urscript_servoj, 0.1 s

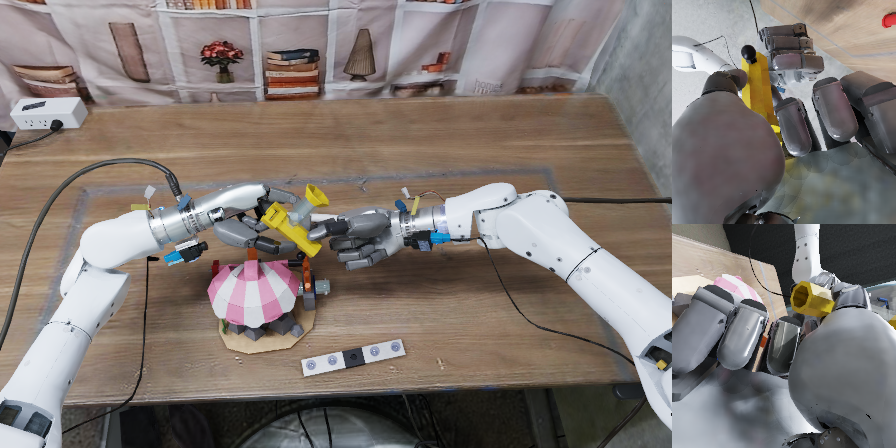R joints -24 -51 -44 -97 64 -37 42, 457 2 220, -49 85 21, -34 -41 85, 40, tips -50 -139 234, -49 -190 235, -14 -138 140, 5 -143 133, 21 -150 124. L joints 33 31 27 -69 -18 -44 -51, 459 18 227, -52 -76 -40, 82 -57 0, 24, tips -65 151 220, -65 186 220, -32 150 130, -10 154 129, 2 168 110. Camera 34 -9 875, 57 -4 -82, -7 -100 0
servoj([-0.4107, -0.8927, -0.7766, -1.6947, 1.1192, -0.6403, 0.7336]) # right
rq_move(148) # right
set_thumb([-0.050, -0.139, 0.234]) # right
set_index([-0.049, -0.190, 0.235]) # right
set_middle([-0.014, -0.138, 0.140]) # right
set_ring([0.005, -0.143, 0.133]) # right
set_little([0.021, -0.150, 0.124]) # right
servoj([0.5844, 0.5372, 0.4658, -1.2127, -0.3060, -0.7725, -0.8842]) # left
rq_move(190) # left
set_thumb([-0.065, 0.151, 0.220]) # left
set_index([-0.065, 0.186, 0.220]) # left
set_middle([-0.032, 0.150, 0.130]) # left
set_ring([-0.010, 0.154, 0.129]) # left
set_little([0.002, 0.168, 0.110]) # left

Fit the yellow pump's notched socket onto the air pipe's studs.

servoj([-0.4133, -0.8934, -0.7733, -1.7087, 1.1271, -0.6466, 0.7215]) # right
rq_move(209) # right
set_thumb([-0.047, -0.146, 0.233]) # right
set_index([-0.046, -0.182, 0.233]) # right
servoj([0.5851, 0.5370, 0.4651, -1.2130, -0.3048, -0.7726, -0.8836]) # left
rq_move(212) # left
